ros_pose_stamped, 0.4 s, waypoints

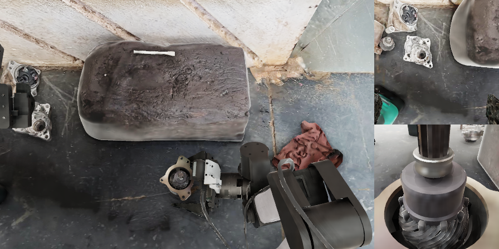R 199 -26 44, 8 96 -26, 100 -9 -3, 94. L 282 273 301, 45 0 -89, 0 -100 0, 94. Camera 29 -18 871, 36 -3 -93, 0 -100 3
right_pose: {position: {x: 0.1992, y: -0.0261, z: 0.0437}, orientation: {x: -0.591, y: -0.528, z: -0.443, w: 0.419}}
right_gripper: {position: 0.0940}
left_pose: {position: {x: 0.2819, y: 0.2734, z: 0.3007}, orientation: {x: -0.973, y: 0.001, z: -0.230, w: 0.001}}
left_gripper: {position: 0.0940}

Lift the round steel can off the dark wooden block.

right_pose: {position: {x: 0.2016, y: -0.0266, z: 0.0425}, orientation: {x: -0.596, y: -0.527, z: -0.444, w: 0.412}}
